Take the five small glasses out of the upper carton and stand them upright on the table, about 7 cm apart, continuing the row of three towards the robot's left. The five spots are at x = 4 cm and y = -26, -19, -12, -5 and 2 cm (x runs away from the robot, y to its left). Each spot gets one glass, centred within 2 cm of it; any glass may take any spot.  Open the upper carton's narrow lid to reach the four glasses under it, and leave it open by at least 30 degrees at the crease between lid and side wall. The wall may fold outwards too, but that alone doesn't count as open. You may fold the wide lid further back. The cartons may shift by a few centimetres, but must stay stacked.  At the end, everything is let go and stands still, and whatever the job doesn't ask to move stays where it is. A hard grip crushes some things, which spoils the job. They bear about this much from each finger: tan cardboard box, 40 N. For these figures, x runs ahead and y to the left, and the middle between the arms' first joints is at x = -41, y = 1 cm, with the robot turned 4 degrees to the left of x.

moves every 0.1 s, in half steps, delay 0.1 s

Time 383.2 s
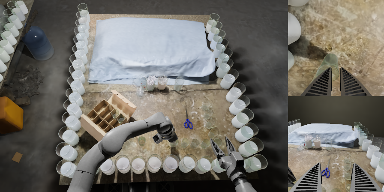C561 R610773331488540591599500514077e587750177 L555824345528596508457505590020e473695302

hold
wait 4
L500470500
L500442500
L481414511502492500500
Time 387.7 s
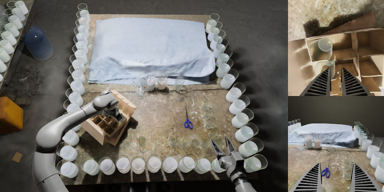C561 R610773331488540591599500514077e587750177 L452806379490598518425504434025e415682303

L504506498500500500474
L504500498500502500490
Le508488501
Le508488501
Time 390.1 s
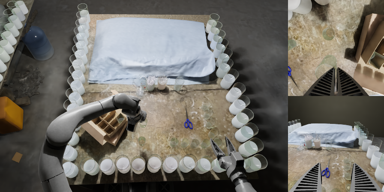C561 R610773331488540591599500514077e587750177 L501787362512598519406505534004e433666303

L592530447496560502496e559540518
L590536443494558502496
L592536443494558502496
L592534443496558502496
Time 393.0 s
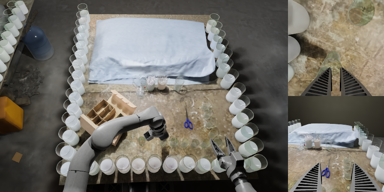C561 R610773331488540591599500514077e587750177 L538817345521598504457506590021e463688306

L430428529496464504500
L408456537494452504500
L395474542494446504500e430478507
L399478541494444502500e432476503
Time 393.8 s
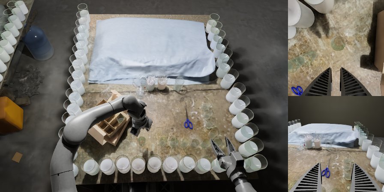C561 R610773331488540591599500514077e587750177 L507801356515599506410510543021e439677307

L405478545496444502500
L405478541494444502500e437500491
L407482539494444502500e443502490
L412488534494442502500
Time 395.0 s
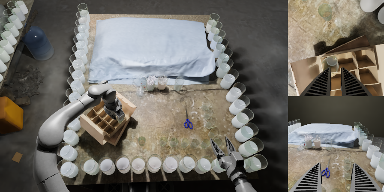C561 R610773331488540591599500514077e587750177 L462794372504600502424505435024e421674303

hold
hold
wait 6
L503518492
L507534487
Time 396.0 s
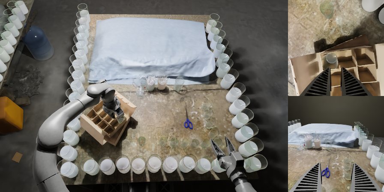C561 R610773331488540591599500514077e587750177 L461794373505600502425505434024e421674303

L503548488500498502500
L497554492
L498552496e517514509
L498548500e521512509
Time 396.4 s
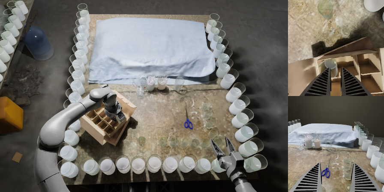C561 R610773331488540591599500514077e587750177 L462803370505600502425505434024e421677304

L500520504502498502475
L500502500502500500475
L498498502500500500491
L494498506
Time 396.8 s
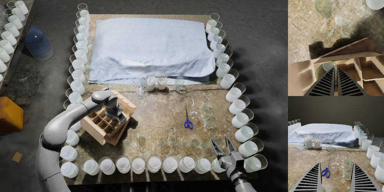C561 R610773331488540591599500514077e587750177 L463807370505600502425505434003e423678304

hold
hold
L502472498
L502442498
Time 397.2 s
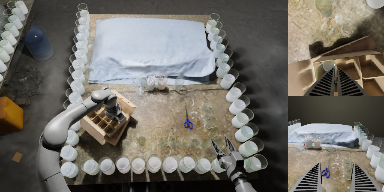C561 R610773331488540591599500514077e587750177 L462806370504600502426504433003e423677304

L500412504
L498400506
L508398501
L518400497
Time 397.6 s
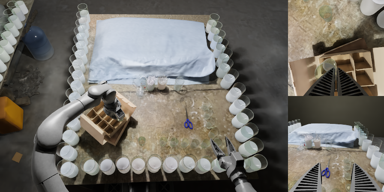C561 R610773331488540591599500514077e587750177 L462791370504600501426504433003e422669301

L558444472502504500497e523446482
L591490451504506502497e539458491
L608518438504510504497
L610528436502508502497
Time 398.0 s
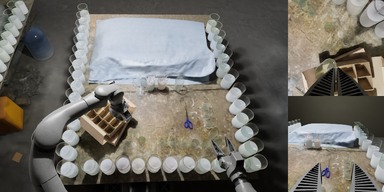C561 R610773331488540591599500514077e587750177 L476783362504600502423505437003e426661299

L610534436500508500497
L610540436500508500497
L609544434500508502497
L609544432500508502497
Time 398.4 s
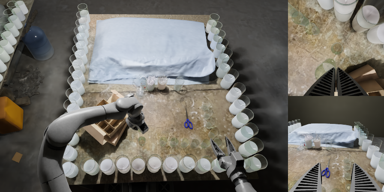C561 R610773331488540591599500514077e587750177 L498790349505600502419505441003e436661301

L590562441500508502497
L573582453500506502497
L538600475
L514608493
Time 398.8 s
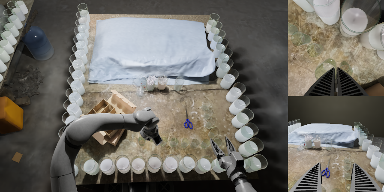C561 R610773331488540591599500514077e587750177 L515803338505600501416505446003e449668304

L498596500e509572519
L498580500e505564516
L498562500
L496546502
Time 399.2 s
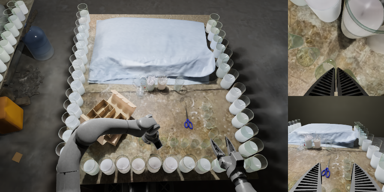C561 R610773331488540591599500514077e587750177 L516820337504600501416504446003e452680307

L498524504
L496510504
L497502508502500500519
L496502506502500500519
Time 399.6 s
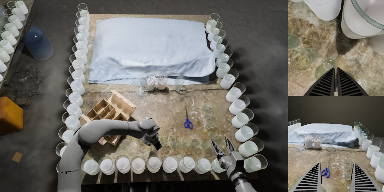C561 R610773331488540591599500514077e587750177 L516824337504600501416504446004e453683307

L496502506502500500516
L496502504
L498500504
L498500504
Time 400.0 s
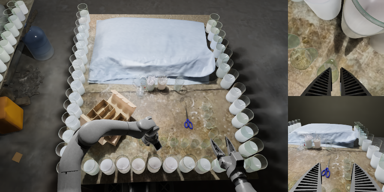C561 R610773331488540591599500514077e587750177 L516824337505600502416505446020e453683307

L498500504
L498500504
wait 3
L500478500
L500456500
L502432500
L502418500
L502412500
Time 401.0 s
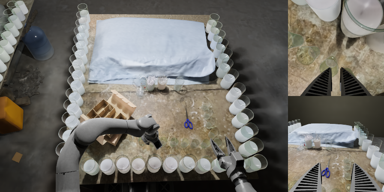C561 R610773331488540591599500514077e587750177 L516815338504600502416505446021e451677306

L502412500
L500424502
L502436500e483468489
L502464498
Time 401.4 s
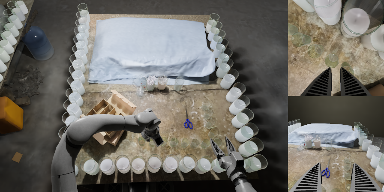C561 R610773331488540591599500514077e587750177 L516800338504600502416505446021e448668304

L502486498
L500496498
L502498498
L502498496
L502498496
hold
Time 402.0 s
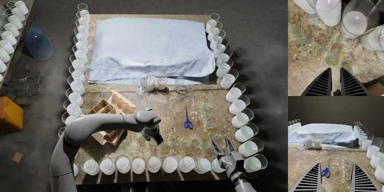C561 R610773331488540591599500514077e587750177 L516797338504600502416505446021e446667304

hold
hold
hold
hold
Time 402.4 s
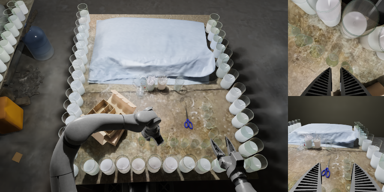C561 R610773331488540591599500514077e587750177 L516797338504600502416505446021e446667303

hold
hold
hold
hold
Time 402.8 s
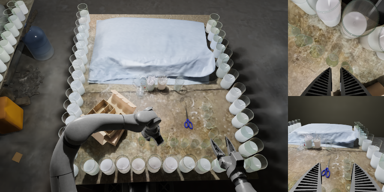C561 R610773331488540591599500514077e587750177 L516797338504600502416505446021e446667303

hold
hold
hold
hold
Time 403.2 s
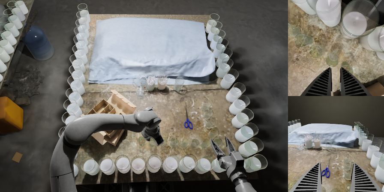C561 R610773331488540591599500514077e587750177 L516797338504600502416505446021e446667303

done
